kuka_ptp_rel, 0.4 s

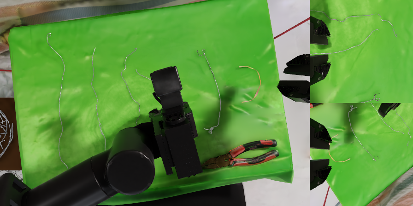R joints -87 -82 102 -117 -53 40 28, 406 -305 143, 23 38 -89, 86 -51 1, 19. L joints -40 16 -71 -97 111 13 90, 373 -45 49, 28 3 -96, 14 -99 1, 19. Camera 354 -13 773, 6 0 -100, -14 -99 -1

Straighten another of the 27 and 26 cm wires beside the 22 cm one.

R: GRIP(20.4)
L: PTP_REL {A1 -3.06, A2 -0.17, A3 -5.22, A4 1.64, A5 1.95, A6 -4.10, A7 -2.44}
L: GRIP(20.0)
